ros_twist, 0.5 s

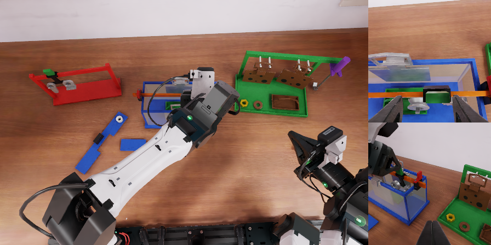R 233 -238 253, 85 48 -21, 49 -87 0, 0. L 389 -23 189, 77 -1 -63, -4 -100 -3, 42. Camera 72 27 797, 35 -1 -94, -4 -100 0

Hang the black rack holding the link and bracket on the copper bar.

right_twist: {linear: {x: 0.000, y: 0.000, z: 0.000}, angular: {x: 0.00, y: 0.00, z: 0.00}}
right_gripper: {position: 0.000}
left_twist: {linear: {x: -0.006, y: 0.124, z: 0.012}, angular: {x: 0.03, y: 0.05, z: 0.01}}
left_gripper: {position: 0.042}
